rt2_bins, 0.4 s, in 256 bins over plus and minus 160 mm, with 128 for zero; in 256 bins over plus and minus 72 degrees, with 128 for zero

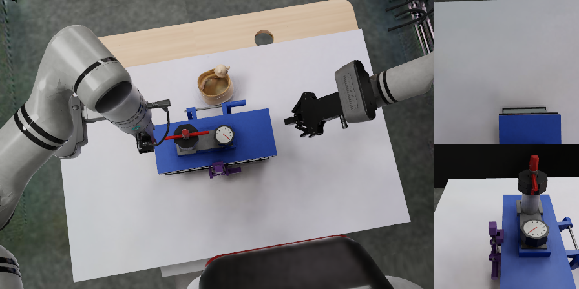R 324 -148 163, 0 70 -71, 100 0 1, 0. L 327 130 250, 0 -2 -100, 100 -3 0, 22. Camera 155 35 984, 18 -3 -98, -17 -98 0

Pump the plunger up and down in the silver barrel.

0 128 128 128 128 128 128 255 128 144 128 128 128 128 169
